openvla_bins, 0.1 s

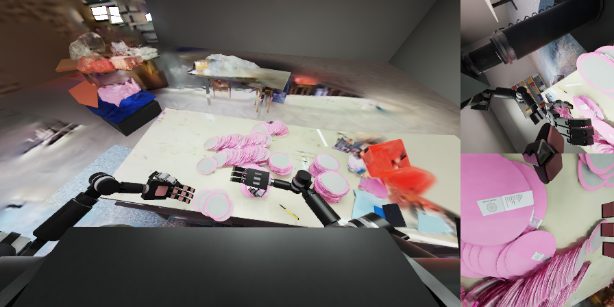R 112 216 890, -67 69 27, -46 -67 58, 101, tips -32 88 165, 25 193 213, 22 220 190, 22 240 160. L -281 205 731, 80 -49 35, -37 -85 -37, 117, tips -31 -93 163, 54 -218 211, 49 -243 185, 45 -260 152. Base. Camera 932, 0 -65 -76

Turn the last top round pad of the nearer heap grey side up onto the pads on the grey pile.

168 121 149 121 142 127 219 129 128 129 129 128 128 128 128 128 128 128 128 128 128 128 128 128 128 244 128 128 128 128 128 128 128 128 128 128 128 128 128 128 128
